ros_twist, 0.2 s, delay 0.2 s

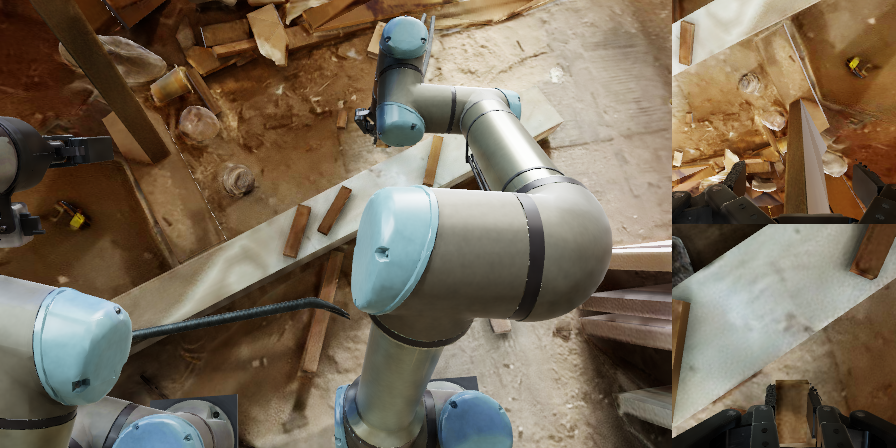R 585 -176 130, -3 -1 -100, 17 99 -1, 26. L 381 293 512, 50 0 -87, -1 100 0, 87. Camera 75 -1 1067, 32 -6 -95, -7 -100 4

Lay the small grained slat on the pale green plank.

right_twist: {linear: {x: -0.109, y: -0.047, z: -0.048}, angular: {x: 0.00, y: 0.04, z: 0.01}}
right_gripper: {position: 0.000}
left_twist: {linear: {x: 0.000, y: 0.000, z: 0.000}, angular: {x: 0.00, y: 0.00, z: 0.00}}
left_gripper: {position: 0.087}
